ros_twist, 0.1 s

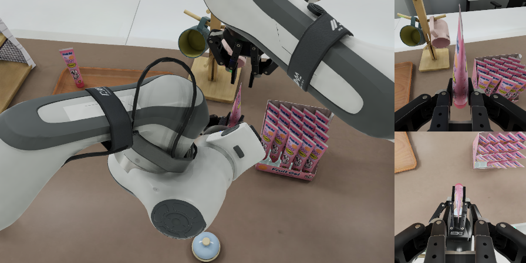R 461 -23 373, 0 0 -100, -18 -98 0, 30. L 458 -18 249, 85 -20 -48, -23 -97 -1, 23. Camera 2 2 851, 57 7 -82, 12 -99 -1

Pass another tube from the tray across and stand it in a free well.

right_twist: {linear: {x: 0.000, y: 0.000, z: 0.000}, angular: {x: 0.00, y: 0.00, z: 0.00}}
right_gripper: {position: 0.030}
left_twist: {linear: {x: 0.002, y: 0.002, z: -0.006}, angular: {x: 0.00, y: 0.00, z: 0.00}}
left_gripper: {position: 0.000}
